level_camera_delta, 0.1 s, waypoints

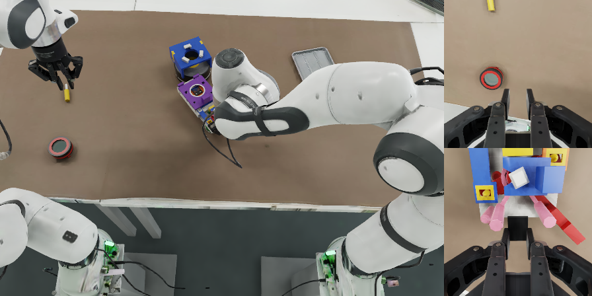R 37 967 538, 2 100 -1, 82 -1 57, 24. L -420 790 583, -4 99 -11, 98 6 18, 25. Camera 1031, 2 90 44, 100 -2 0

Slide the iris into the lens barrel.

R513496511502517503476 L484502483508494497499
